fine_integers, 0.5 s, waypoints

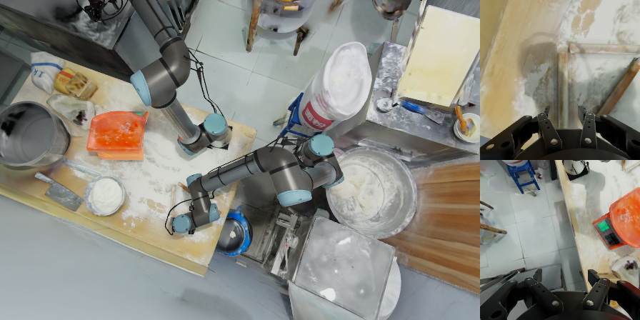R -326 -801 439, 0 0 -100, 92 -39 0, 88. L 495 -291 58, 0 -1 -100, -98 -20 0, 57. Camera 350 -71 1379, -16 -3 -99, -20 98 0
-32571,-80063,43908,-26190,-17293,-44,8755,49459,-29061,5781,24258,-19908,69,5666

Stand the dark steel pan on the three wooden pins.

-32593,-80050,43899,-26190,-17293,-44,8760,53128,-10273,9738,19771,-23973,949,5682
